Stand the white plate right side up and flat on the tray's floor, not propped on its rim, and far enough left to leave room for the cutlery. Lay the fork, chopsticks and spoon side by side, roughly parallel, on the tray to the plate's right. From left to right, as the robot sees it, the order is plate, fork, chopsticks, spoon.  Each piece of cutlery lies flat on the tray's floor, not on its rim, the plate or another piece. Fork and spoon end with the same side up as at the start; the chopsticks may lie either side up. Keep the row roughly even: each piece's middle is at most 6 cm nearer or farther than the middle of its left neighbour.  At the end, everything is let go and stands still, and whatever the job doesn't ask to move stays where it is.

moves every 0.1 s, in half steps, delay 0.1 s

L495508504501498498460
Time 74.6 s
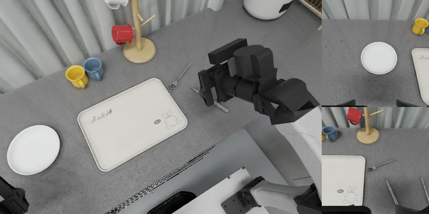C565 R539637331463566566586498550074 L410639253467568566587494549074

L491514506500496496460
L480538513500488488469
L469562519498480480491
L454596528497466463507
L448630534495456447500
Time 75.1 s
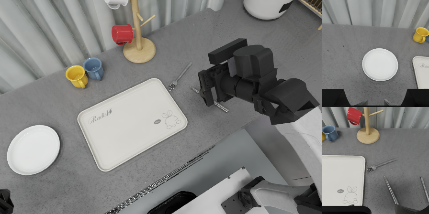C565 R539637331463566566586498550074 L406637256464564568584490554029

L445644539496446439500
L451642537499442433500
L456632536504440434500
L456626536505440435500
L462614535506448442500
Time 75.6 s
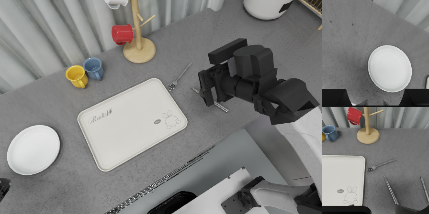C565 R539637331463566566586498550074 L393658263465574557554467577027

L464604534506454449500
L471580531507464462500
L475564529507472469500
L482546522505480477500
L486540515503486481500
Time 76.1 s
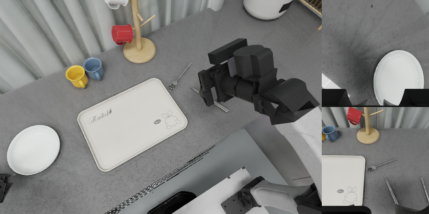C565 R539637331463566566586498550074 L386673268469581551525455586027

L492530509501492487500
L495524508502494489500
L497520505501496491500
L498522503498498492500
L498522503498498492500
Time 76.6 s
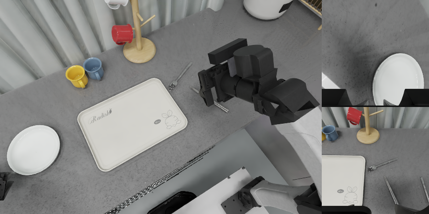C565 R539637331463566566586498550074 L385675270470581551519453586027

L498522503498498492500
L500522500498498492500
L500514500
L503508499
L503504499
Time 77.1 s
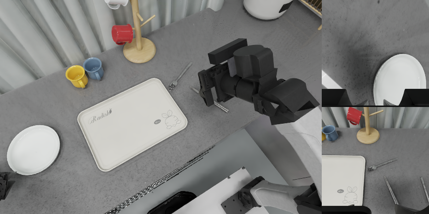C565 R539637331463566566586498550074 L384677270472582550517453586027

L503504499
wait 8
L502514501
L502526504
L503542507
L508558505495500497500
L511562502492500495500
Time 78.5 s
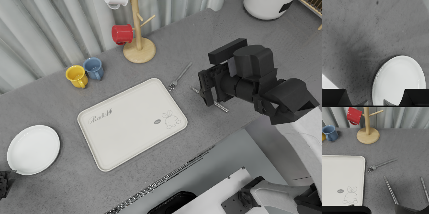C565 R539637331463566566586498550074 L383679271471581552517451586027

L510558504490500494500
L508550505492500495500
L507546507493500496500
L507538504494500499500
L509534501494500499500
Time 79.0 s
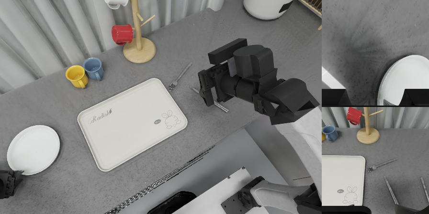C565 R539637331463566566586498550074 L384688273475584549515454587027

L508526498
L507522497
L507522497
L508522498
L507522497
L507522497
L507522497
L507522497
L507522497
L507522497
L508522498
L508522498
L508522498
L509512501
L510500504
L510500504497500498473
L508500503497500498473
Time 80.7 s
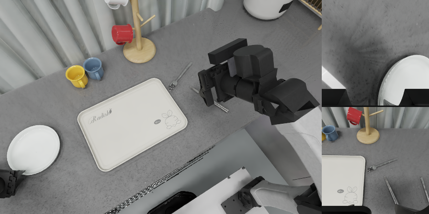C565 R539637331463565566586498550074 L384689273475584548515455588020

L503496502498500499488
hold
L499496497
L499496497
L499490497
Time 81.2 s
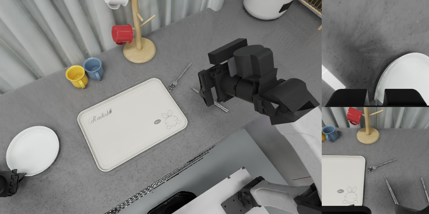C565 R539637331463565566586498550074 L385689274476584548514454588001

L498484499
L496466502502500504499
L494446506506500509499
L492430509510500511499
L489416510513500513499
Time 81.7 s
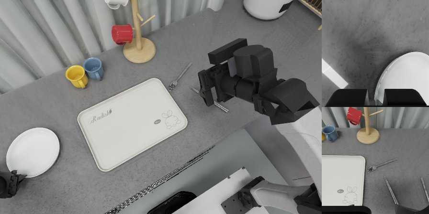C565 R539637331463565566586498550074 L386688272478586545513457589001

L489418510513502513499
L489420510515502514499
L491430511513502513499
L492436509513500513499
L492440509513500513499
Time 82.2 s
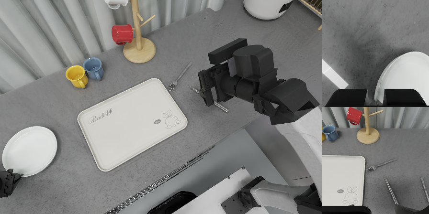C565 R539637331463565566586498550074 L386684272476586545513457589001

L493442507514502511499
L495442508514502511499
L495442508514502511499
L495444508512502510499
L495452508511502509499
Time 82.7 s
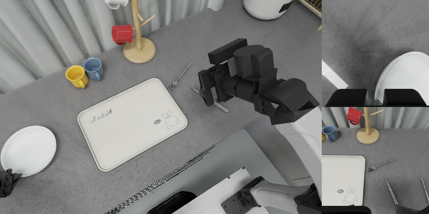C565 R539637331463565566586498550074 L385682272475585546514456589001

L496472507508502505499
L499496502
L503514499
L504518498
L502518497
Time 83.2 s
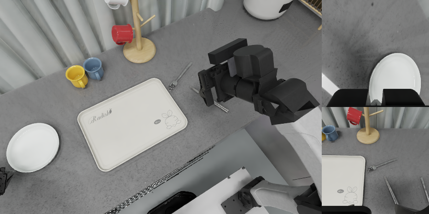C565 R539637331463565566586498550074 L384674274471581551517452586000

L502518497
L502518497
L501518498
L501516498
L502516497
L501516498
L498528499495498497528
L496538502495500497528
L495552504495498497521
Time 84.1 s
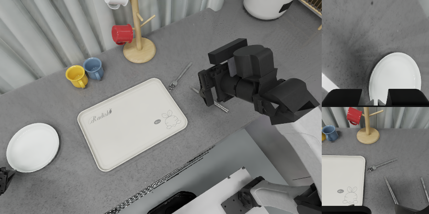C565 R539637331463565566586498550074 L385676274472581551517452586018

L496558507
L499554506493498496500
L501548506493498496500
L502542508493498496500
L504538509493498496500
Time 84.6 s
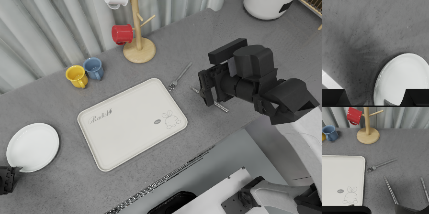C565 R539637331463565566586498550074 L384685275474583549516453587029

L503532507493498496500
L501524506495498497500
L499512506
L499512506
L499512506
L499512506
L499512506
L500512504
L499512506
L499512506
L499512506
L499512506
L499512506
L499512506
L500512504
L499510506498498499472
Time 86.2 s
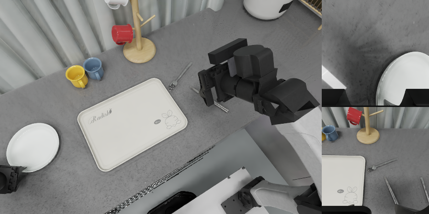C565 R539637331463565566586498550074 L384689276475584548516455588029

L499510506498498499472
L500504507500498500487
L501506498
L500506496
L500506496
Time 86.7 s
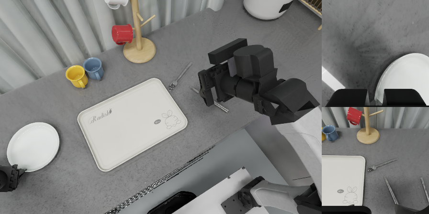C565 R539637331463565566586498550074 L384689277476584548515454588001

L500506496
L499506497
L499506497
L499506497
L499506497
L499504497
L499506497
L499504497
L499504497
L499500497
L499496497
L499484497
L499472497501500503500
L499454497
L499436497506500506500
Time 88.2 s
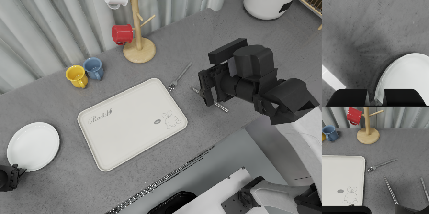C565 R539637331463565566586498550074 L385689277476585546515456589001

L494424501511500509500
L490416505514500511500
L490414505514500511500
L490414508516500512500
L490422508517500511500
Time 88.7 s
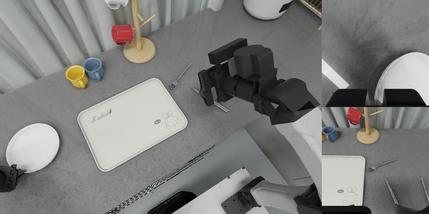C565 R539637331463565566586498550074 L385687276476587544514458590001

L492428505515502510500
L494428506515502510500
L493428507515502510500
L493428507515502510500
L493430507515502510500
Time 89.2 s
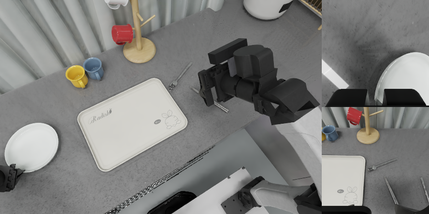C565 R539637331463565566586498550074 L385685276475586544514458590001

L495438504514502509500
L498450499512500507500
L500460500510502504500
L502476501506502501500
L501494503
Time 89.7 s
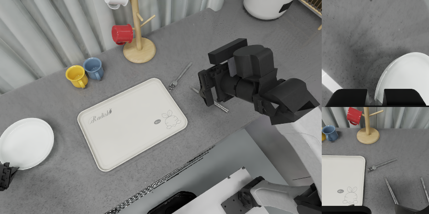C565 R539637331463565566586498550074 L384677277472582550517453587001

L503508499
L501508498
L501508498
L499508497
L499508497
L501508498
L501508498
L501508498
L499508497
L512508500
L523506505
L555506511
L584506517
L621498529
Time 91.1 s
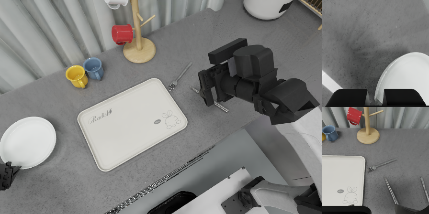C565 R539637331463565566586498550074 L389678278474583550517453587001

L636488536504494500500
L643486536504492500500
L640488533506488499500
L633494532503486499500
L630498530503484499500
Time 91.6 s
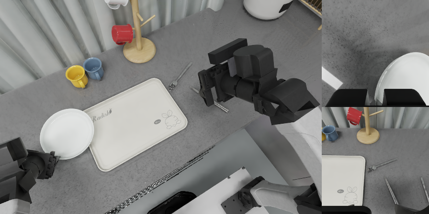C565 R539637331463565566586498550074 L420676287479583552522452585001

L619500525501484498500
L609498521500484500500
L592500520502484501500
L579498528505484503500
L553516529505486503500
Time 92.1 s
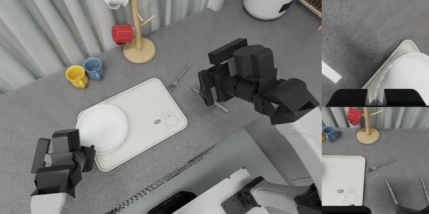C565 R539637331463565566586498550074 L448676291480584551520453586001

L532536527501486503500
L509558522498488503500
L498570515495488504500
L495572504491492504500
L497572498485494505500
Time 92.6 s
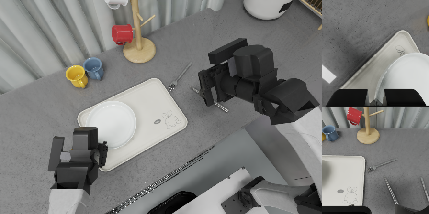C565 R539637331463565566586498550074 L454679295479582553517450585001

L498564499488496504500
L498556499490496505500
L498544499492496505500
L500540500492496505500
L500536500493496503500
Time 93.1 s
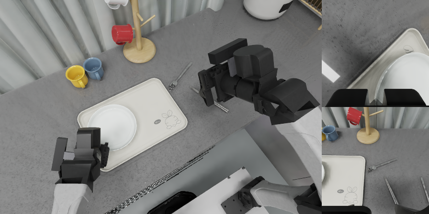C565 R539637331463565566586498550074 L454684295478584549517453587001

L500536500493496503500
L500534500495496504500
L500534500495496504500
L499530497493496503500
L498522496
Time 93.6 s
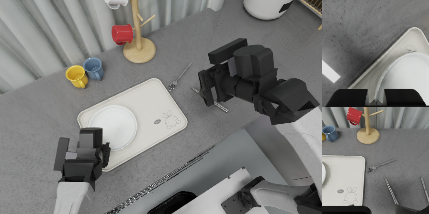C565 R539637331463565566586498550074 L454687295477585548516455588001

L497508498
hold
hold
hold
R497506508500502500463 L498500499499500502530
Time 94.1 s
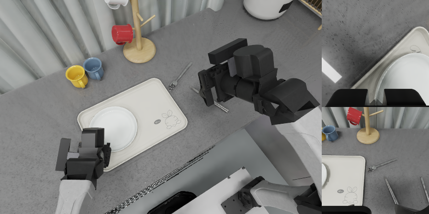C565 R539637331463565566586498550074 L454688295476585547515456588001

R494512517500506500463 L499498497499500502530
R485530538499518502478 L499498497500500500523
R481552557497528501500 L500500496
R475588581491550499505 L501492491498502499500
R470614592485566498500 L501484491500502500500
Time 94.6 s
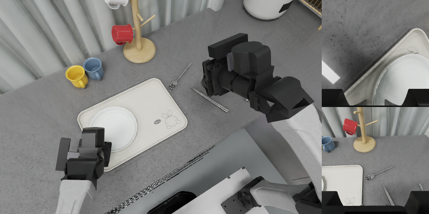C565 R536636338466560572590500543037 L454688296475584548515454588031

R471622602487582499500 L501466491503502499500
R476616606490592501500 L500450488504502500500
R477596608498598503500 L500420488507502500500
R474574613507600507500 L500390496510504499500
R475566607512590507500 L491366499516506501500
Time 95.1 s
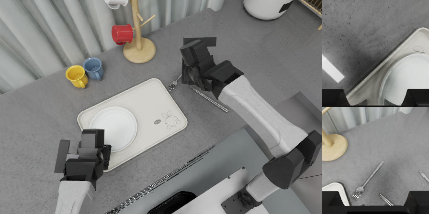C565 R529660358504568574600498496036 L454687292475587543515459590031

R475568604514582509500 L479354499521510504500
R480574584510562506500 L455376467513522513500
R480582570512548507500 L431394445506534520500
R492584542508530503500 L416410426496546528500
R500584523504518500500 L417426415489556533500
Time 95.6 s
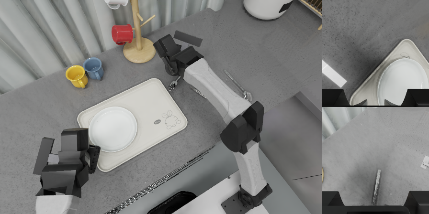C565 R524675375532566568590501456036 L446671287473584547525459588031

R504574509501510498500 L428444415485558531500
R509578496494506491500 L436456417484554530500
R510572492492504490500 L450464429486546522500
R508568495492504490500 L461466438489540517500
R509568494489502491500 L475470454495530511500
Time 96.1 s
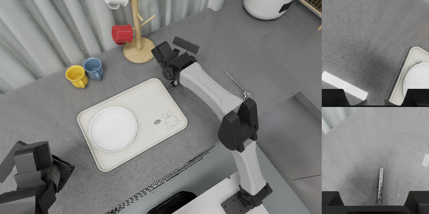C565 R523683378534564569588504452036 L430663273469583546553475581031

R507566493489502491500 L487474464499522506500
R507562493489502491500 L499476476501516503500
R507556493491502492500 L502478485503512499500
R507552493491502492500 L505478489504508498500
R507548493491502492500 L505478489504506498500
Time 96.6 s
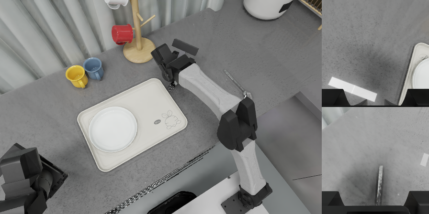C565 R523686378535564568588503452036 L427663269469583546562481576031

R506546494493502493500 L505478489505506496500
R506546494493502493500 L505478489505506496500
R506540494493502493500 L504478493507504497500
R505526496496502495500 L505482496
R504516498 L503490499
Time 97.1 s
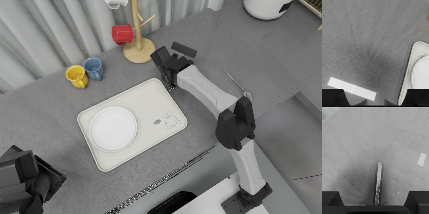C565 R524689377537565566587500452036 L427661267471583548563479575031

R502516497
R502516497
R502516497
R502516497
R502516497
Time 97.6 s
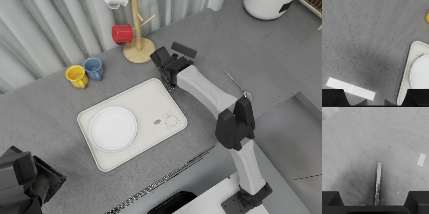C565 R524689377538564567587500451036 L428660267472583548563478574031

R502514497
R502514497
R502514497
R501514498
R501514498
R501514498
R501514498
R504504498496496500500
R505492496496494500500
R506494494496494500465
R505494496496494500465
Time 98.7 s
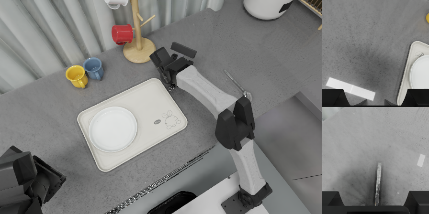C565 R524689377538564567587499451029 L428660267472583549563478574031

R506494494494494501479
R504494493494494501500
R504494493494494501500
R504494493494496501500
R504484493496496502497
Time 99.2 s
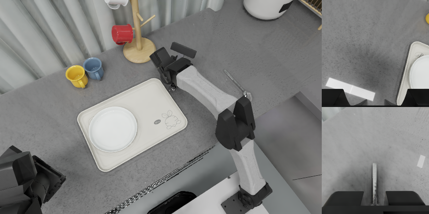C565 R524689378538563567587499451004 L428660267472583549563478574031

R504474493497496505497
R503450495500496507497
R503426495502496508497
R502416497504496509497
R498408503507496511497
R491410511513496513497
R487412513515496514497
R488418511514496511497
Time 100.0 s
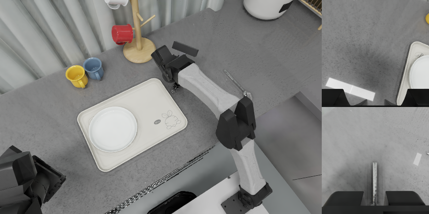C565 R526688375539566564587495452004 L428660267472583549563478574031

R488418511514496511497
R490418512514496511497
R489422510514496511497
R493432507514498509497
R498444503510498506497
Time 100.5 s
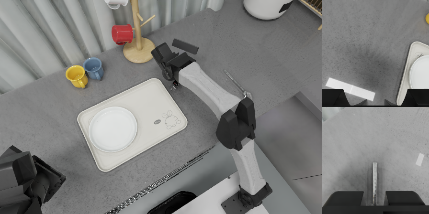C565 R525685376537566566588498453004 L428660267472583549563478574031

R498452503510498506497
R499462502507500504497
R499480502
hold
R502512497
